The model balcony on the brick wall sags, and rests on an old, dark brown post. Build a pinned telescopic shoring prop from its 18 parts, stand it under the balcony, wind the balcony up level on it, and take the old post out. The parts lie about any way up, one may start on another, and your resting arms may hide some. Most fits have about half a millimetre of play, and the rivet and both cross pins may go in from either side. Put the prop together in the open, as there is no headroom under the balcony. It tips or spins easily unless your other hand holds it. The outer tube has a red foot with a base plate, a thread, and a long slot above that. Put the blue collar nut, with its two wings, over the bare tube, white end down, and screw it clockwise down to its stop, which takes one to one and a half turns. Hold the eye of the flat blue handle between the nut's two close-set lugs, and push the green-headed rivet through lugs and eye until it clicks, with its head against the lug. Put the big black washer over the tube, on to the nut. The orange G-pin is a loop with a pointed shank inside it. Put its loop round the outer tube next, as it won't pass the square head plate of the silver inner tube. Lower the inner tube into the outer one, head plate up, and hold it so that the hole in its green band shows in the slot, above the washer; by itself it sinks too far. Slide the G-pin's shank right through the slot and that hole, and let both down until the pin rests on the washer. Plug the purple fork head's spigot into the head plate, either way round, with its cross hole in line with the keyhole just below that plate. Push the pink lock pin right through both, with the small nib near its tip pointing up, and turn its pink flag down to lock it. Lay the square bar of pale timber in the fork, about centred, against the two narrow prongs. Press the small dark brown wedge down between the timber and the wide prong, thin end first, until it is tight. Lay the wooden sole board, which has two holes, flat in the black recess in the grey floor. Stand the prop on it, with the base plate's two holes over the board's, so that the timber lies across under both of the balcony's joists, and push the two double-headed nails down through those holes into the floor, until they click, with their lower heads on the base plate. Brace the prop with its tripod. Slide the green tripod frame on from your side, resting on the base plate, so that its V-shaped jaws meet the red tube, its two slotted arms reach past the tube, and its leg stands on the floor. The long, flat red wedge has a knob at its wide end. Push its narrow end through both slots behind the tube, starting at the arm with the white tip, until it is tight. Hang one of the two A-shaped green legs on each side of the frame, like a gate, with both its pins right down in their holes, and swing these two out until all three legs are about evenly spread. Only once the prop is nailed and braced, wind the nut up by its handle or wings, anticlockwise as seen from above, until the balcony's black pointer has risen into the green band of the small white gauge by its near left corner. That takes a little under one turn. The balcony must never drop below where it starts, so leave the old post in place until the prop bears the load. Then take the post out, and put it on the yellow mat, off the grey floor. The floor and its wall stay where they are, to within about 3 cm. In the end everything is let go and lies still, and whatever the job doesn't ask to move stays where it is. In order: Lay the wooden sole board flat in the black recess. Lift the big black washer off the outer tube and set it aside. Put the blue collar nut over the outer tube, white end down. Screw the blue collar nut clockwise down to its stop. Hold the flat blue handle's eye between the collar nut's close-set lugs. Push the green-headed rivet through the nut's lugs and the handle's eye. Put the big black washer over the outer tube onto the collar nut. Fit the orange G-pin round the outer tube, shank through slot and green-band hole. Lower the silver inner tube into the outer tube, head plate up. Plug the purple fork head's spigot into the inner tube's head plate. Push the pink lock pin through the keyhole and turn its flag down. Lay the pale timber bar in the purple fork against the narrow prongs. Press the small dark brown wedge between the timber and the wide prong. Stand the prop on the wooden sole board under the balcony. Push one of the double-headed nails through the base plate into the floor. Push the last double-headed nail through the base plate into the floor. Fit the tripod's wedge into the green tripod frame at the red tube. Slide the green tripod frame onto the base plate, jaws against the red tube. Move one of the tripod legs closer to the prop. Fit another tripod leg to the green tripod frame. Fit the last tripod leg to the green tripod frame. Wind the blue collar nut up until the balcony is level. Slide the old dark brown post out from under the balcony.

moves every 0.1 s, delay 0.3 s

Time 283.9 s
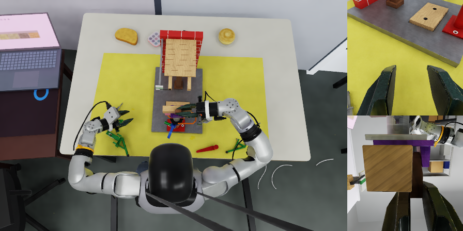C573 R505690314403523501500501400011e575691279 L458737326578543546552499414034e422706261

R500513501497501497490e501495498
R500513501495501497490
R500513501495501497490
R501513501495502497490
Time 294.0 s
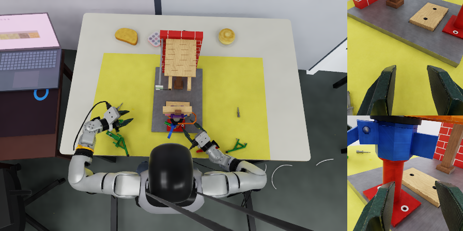C573 R517737317435501576575486565043e577713260 L458737326578543546552499414034e422706261

R489504495497498505500
R490504495497498505500
R490504495497498504500
R491503495498498503500
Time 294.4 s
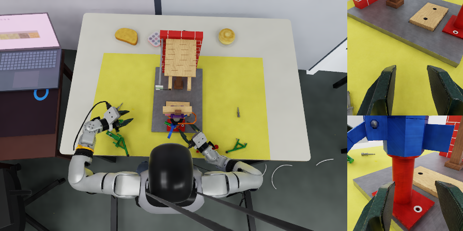C573 R513739316434500575575494566043e574717260 L458737326578543546552499414034e422706261

R493501495499498502500
R496501495
R497500495
R497499496
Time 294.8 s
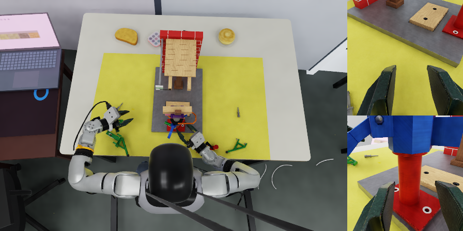C573 R511741316434499575575499566043e573719261 L458737326578543546552499414034e422706261

R496500495
R497500496
R498499497
R498499498
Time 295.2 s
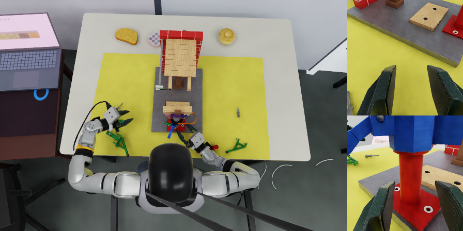C573 R510741315433499574574499567043e573719261 L458737326578543546552499414034e422706261

hold
hold
hold
hold
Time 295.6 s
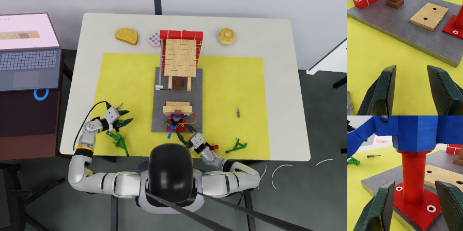C573 R510741315433499574574500567043e572719261 L458737326578543546552499414034e422706261

R495500505
R492500510
R491501513
R495503512
R497504510499500499500
R497503509
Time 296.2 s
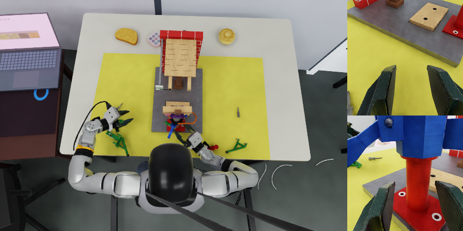C573 R508740315432498573573500568043e572720261 L458737326578543546552499414034e422706261

R497502509
R496501509
R496501509
R498501507
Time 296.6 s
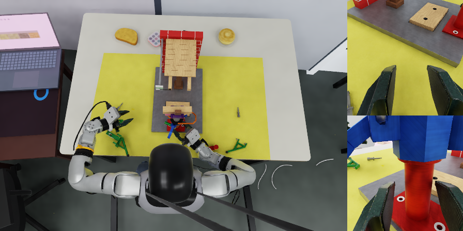C573 R505741319431498573573500569043e570722264 L458737326578543546552499414034e422706261

R500501505
R501501503
R501500503
R502500503
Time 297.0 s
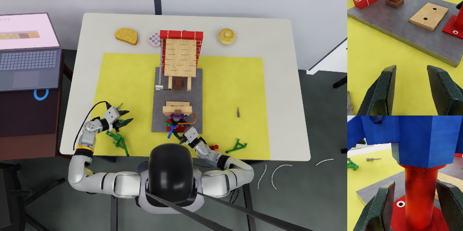C573 R504741320431499573573501569043e569723265 L458737326578543546552499414034e422706261

R502500503
R501500503
R501499502
hold
hold
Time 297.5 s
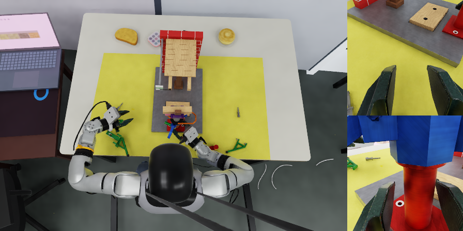C573 R504741321432499573573500568043e569723265 L458737326578543546552499414034e422706261

R500500501500500500460
R500500500500500500460
R500500500500500500471
R500500500501500500473
